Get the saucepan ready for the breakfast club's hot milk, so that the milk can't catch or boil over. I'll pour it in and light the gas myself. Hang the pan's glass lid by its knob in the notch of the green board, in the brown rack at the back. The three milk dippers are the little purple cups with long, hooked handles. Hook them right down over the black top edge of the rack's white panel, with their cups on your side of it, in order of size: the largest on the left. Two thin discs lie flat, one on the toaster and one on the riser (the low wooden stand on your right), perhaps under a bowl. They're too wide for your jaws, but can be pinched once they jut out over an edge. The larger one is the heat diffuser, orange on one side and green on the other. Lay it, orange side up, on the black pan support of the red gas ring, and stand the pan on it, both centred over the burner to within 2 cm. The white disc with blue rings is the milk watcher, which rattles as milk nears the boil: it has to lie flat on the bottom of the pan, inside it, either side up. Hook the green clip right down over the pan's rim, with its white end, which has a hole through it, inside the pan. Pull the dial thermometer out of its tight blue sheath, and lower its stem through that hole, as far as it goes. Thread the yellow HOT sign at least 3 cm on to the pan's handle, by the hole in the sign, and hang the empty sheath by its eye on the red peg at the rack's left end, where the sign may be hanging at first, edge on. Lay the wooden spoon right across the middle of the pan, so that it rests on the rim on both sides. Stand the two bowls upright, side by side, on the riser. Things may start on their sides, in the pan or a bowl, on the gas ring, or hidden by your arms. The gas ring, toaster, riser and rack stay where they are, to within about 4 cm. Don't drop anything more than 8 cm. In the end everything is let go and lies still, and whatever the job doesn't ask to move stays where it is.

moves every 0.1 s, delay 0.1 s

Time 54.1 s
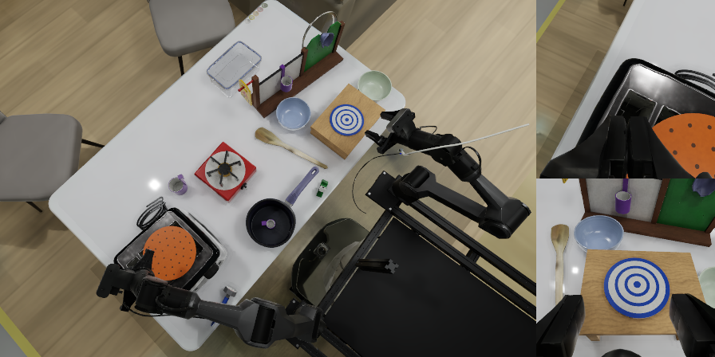C576 R585729350443559557566492575060 L404731239444581518534503594000

R498506504499500501500 L514455500503500506500
R497506504499500500500 L515455500504500507500
R497507504499500500500 L515455500504500507500
R497507504498500501500 L515455500503500507500
R496507506 L514458500503500506500
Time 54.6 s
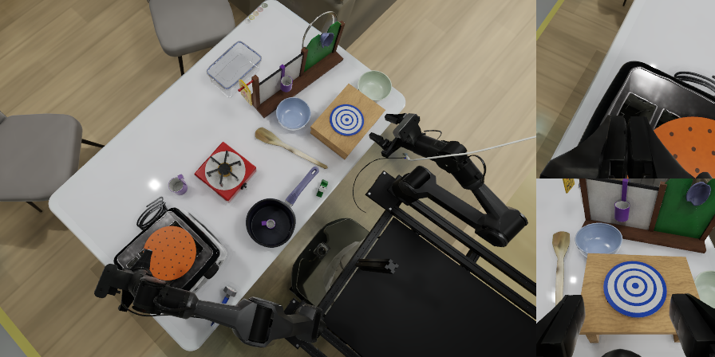C576 R588728348440553560567491574060 L404730239444581518534502594000

R493508508497500499500 L511466500503500506500
R492509509495500498500 L507478500502501504500
R491510509494500498500 L503490500
R491510510494501498500
R491510510494501498500 L499502500
